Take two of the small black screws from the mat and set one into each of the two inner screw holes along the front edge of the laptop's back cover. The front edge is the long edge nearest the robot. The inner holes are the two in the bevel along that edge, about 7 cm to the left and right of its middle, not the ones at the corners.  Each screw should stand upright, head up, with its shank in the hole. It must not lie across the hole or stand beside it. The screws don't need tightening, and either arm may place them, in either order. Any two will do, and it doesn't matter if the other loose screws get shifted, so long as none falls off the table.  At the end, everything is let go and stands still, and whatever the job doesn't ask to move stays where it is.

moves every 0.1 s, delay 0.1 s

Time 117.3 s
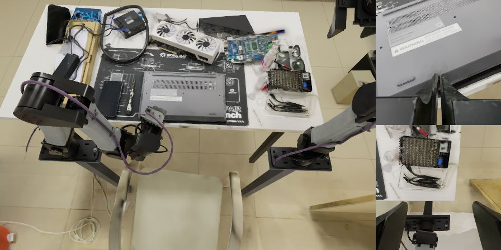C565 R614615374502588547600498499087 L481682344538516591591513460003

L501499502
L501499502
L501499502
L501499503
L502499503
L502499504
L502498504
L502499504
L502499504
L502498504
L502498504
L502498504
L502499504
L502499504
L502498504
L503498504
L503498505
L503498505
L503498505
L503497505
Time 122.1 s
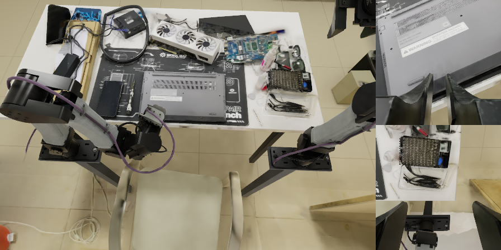C565 R614615374502588547600498499087 L478679344536519592590520461017

L507482495501499492500
L509481496501499490500
L510479495500500489500
L511479495500500488500
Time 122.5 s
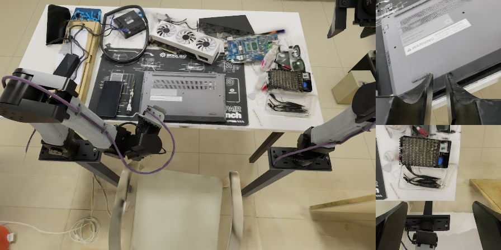C565 R614615374502588547600498499087 L477680344535519592589523461017

L510481496500500489500
L508486498500499491500
L506492499500499494500
L505495499500500496500
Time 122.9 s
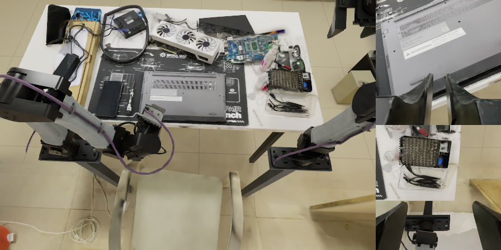C565 R614615374502588547600498499087 L478676343536517592591517462017

L503497499500500497500
L502498499
hold
hold
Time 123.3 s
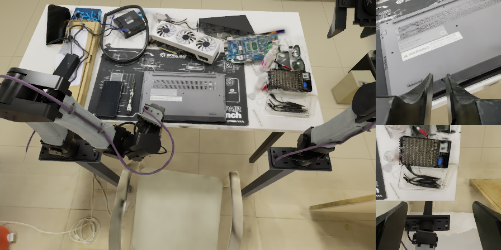C565 R614615374502588547600498499087 L480675343536516592591514462017

hold
L507500508499502508500
L513500515499503516500
L520500527498505530500
L520505537497508543500
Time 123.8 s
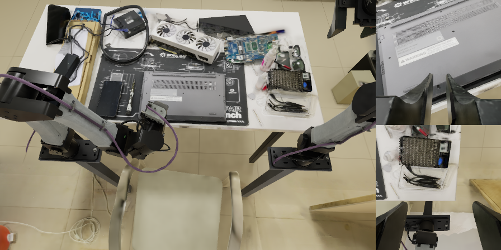C565 R614615374502588547600498499087 L483672345535516592591515462017

L515511544495512553500
L509519547493516560500
L501527548490519564500
L495531548486521565500
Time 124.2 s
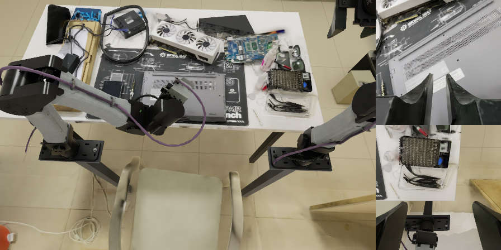C565 R614615374502588547600498499087 L492665361531528591581542459017

L488532548482523563500
L483533548479525561500
L475537545475527558500
L470540543471529556500
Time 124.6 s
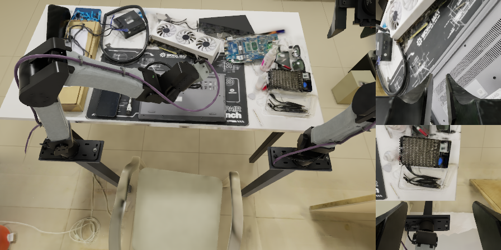C565 R614615374502588547600498499087 L492665383522553582543570443017

L464542538467531552500
L461541535464532548500
L457540526461535542500
L456538518458537537500
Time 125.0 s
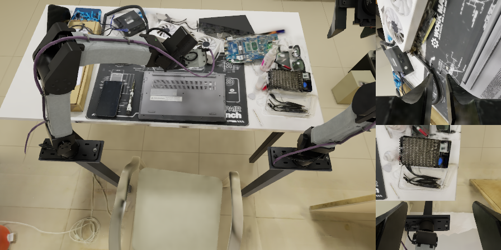C565 R614615374502588547600498499087 L484667402512576564502564423017

L453537508454540530500
L453535501452541524500
L451542493451538516500
L450548487450534511500
